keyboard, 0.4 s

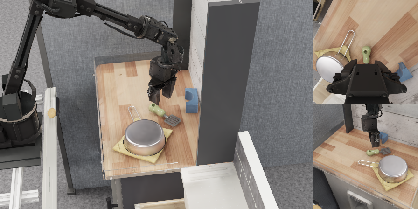R 7 783 865, -11 98 -14, 65 17 74, 35. Camera 837, 0 68 73, 100 0 0

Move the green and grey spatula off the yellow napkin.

> d1 r2 i1
